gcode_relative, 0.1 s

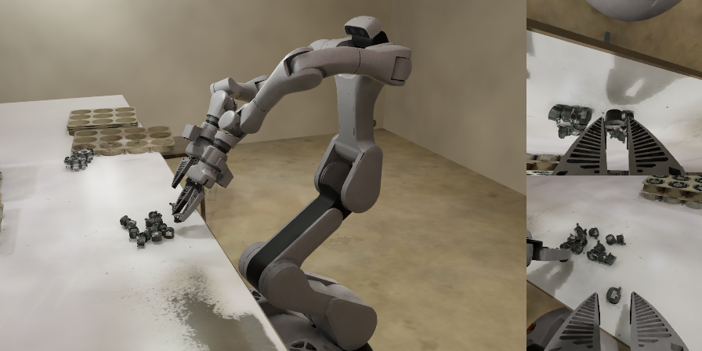R 311 -216 80, 61 22 -76, 33 -94 0, 54. L 385 -44 57, 64 9 -76, -14 99 -1, 37. Base. Camera 993 1580 814, -46 -82 -34, -87 49 0

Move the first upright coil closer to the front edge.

T1 G91 G1 X0.0 Y0.0 Z0.0 A0.0 B0.0 C0.0 S55.0
T2 G91 G1 X-5.8 Y-0.8 Z-2.1 A0.0 B0.1 C-0.1 S32.8
